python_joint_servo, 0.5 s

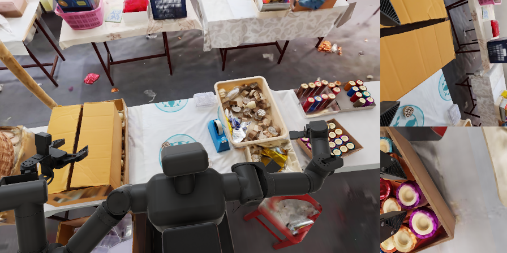R joints 4 -77 11 -62 27 -4 59, 311 -783 41, 1 -39 -92, 98 -19 9, 53. L joints 63 49 118 -137 82 75 -41, 270 439 424, 75 -29 -59, -38 -93 -2, 108. Camera -193 -15 1288, 49 -3 -87, -10 -99 -2
right.servo_j([0.070, -1.351, 0.189, -1.076, 0.477, -0.066, 1.023])
right.gripper.move(0.053)
left.servo_j([1.100, 0.850, 2.065, -2.384, 1.433, 1.313, -0.724])
left.gripper.move(0.108)

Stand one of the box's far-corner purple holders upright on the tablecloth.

right.servo_j([-0.029, -1.294, 0.238, -1.005, 0.540, -0.105, 1.022])
